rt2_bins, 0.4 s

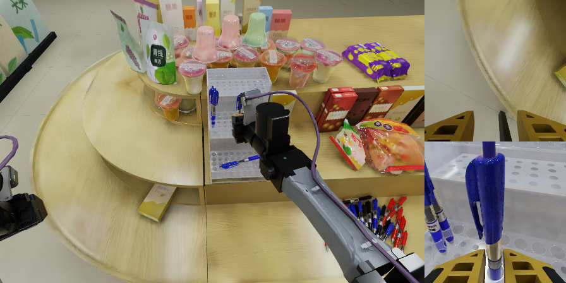R 484 -95 327, 93 25 -27, 26 -97 1, 10. L 222 394 306, 43 22 -87, 46 -89 1, 30. Camera 2 0 777, 66 -2 -75, -4 -100 -1

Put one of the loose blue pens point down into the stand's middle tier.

0 125 128 125 130 139 128 247 128 128 128 128 128 128 173
